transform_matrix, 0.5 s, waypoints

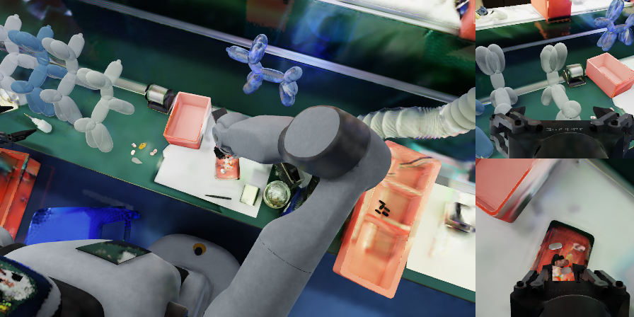R 457 -53 31, 13 12 -98, 67 -74 0, 30. L 296 463 275, 75 -29 -60, -37 -93 -2, 102. Camera 144 -198 966, 31 11 -94, 33 -95 0
right matrix: 0.732 0.669 0.129 0.457 0.658 -0.743 0.117 -0.053 0.175 -0.001 -0.985 0.031; gripper: 0.030
left matrix: 0.549 -0.372 0.749 0.296 -0.234 -0.928 -0.289 0.463 0.802 -0.017 -0.597 0.275; gripper: 0.102

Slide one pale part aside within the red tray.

right matrix: 0.734 0.666 0.132 0.458 0.657 -0.746 0.112 -0.050 0.173 0.005 -0.985 0.021; gripper: 0.022
